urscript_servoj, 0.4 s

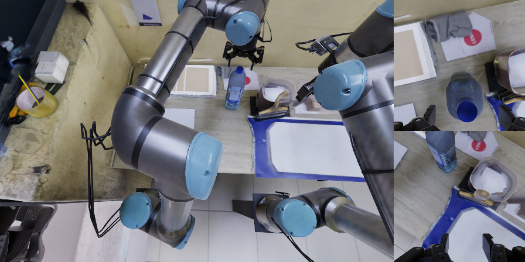R joints -73 -71 -99 -97 91 -195, 387 -290 371, 4 3 -100, 53 -85 -1, 51. L joints -111 -115 -64 -92 87 -188, 570 -98 281, -5 -3 -100, -21 -98 5, 88. Camera 51 46 894, 35 4 -94, 4 -100 -2
servoj([-1.2756, -1.2472, -1.7301, -1.6873, 1.5920, -3.4059]) # right
rq_move(105) # right
servoj([-1.9373, -2.0144, -1.1255, -1.6094, 1.5205, -3.2889]) # left
rq_move(0) # left

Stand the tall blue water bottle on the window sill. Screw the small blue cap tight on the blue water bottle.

servoj([-1.1719, -1.4178, -1.5909, -1.6906, 1.5785, -3.3023]) # right
rq_move(103) # right
servoj([-1.9901, -1.6872, -1.5847, -1.1669, 1.5918, -3.3501]) # left
